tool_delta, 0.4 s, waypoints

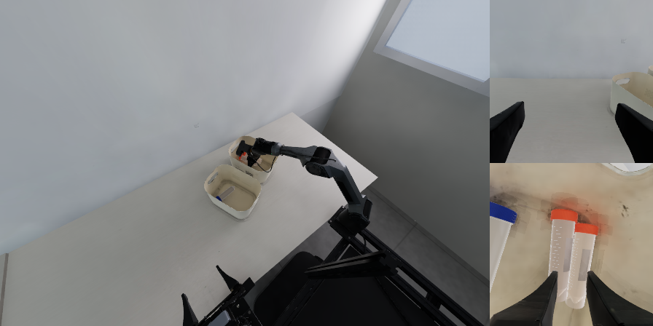R 38 771 587, -12 90 43, 38 -36 85, 32. L -113 567 -4, -61 11 79, 80 5 60, 99. Camera 840, 0 82 58, 100 0 0

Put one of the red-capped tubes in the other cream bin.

R497499500501500499499
